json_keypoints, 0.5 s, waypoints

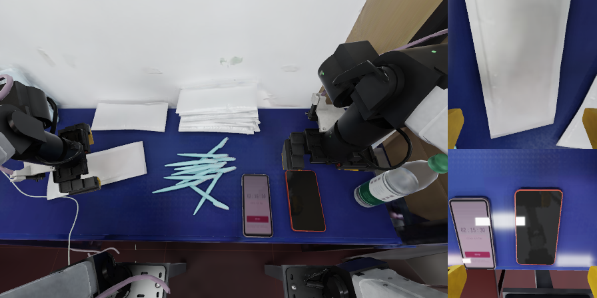R 225 -183 160, 6 0 -100, 0 -100 0, 94. L 256 331 88, 25 8 -96, 92 28 27, 94. Camera 54 2 549, 46 1 -89, 1 -100 -1
{"right": {"points": [218.2, -184.0, 280.2, 225.1, -126.6, 160.7, 224.8, -240.2, 160.1]}, "left": {"points": [225.7, 321.6, 203.8, 308.7, 347.1, 103.2, 203.7, 314.8, 73.0]}}

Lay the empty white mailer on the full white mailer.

{"right": {"points": [218.2, -183.9, 280.2, 225.1, -126.4, 160.6, 224.8, -240.3, 160.1]}, "left": {"points": [224.5, 339.4, 159.1, 307.5, 364.8, 58.5, 202.4, 332.6, 28.3]}}
